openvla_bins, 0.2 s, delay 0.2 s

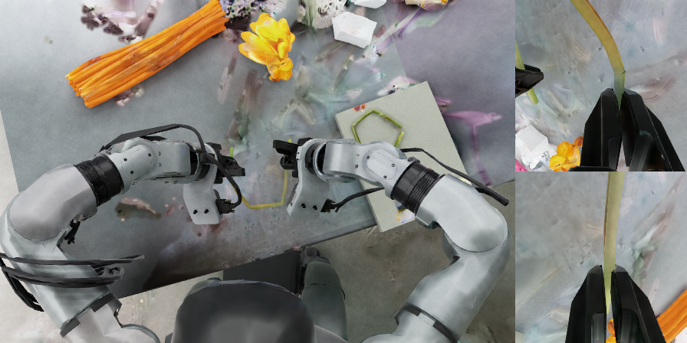R 48 -18 822, -40 0 91, -90 -20 -40, 3. L -43 -8 819, 44 4 90, -90 7 44, 3. Camera 871, -1 -13 -99

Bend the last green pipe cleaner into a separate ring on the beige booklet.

125 125 129 129 124 108 0 130 132 127 132 133 155 0
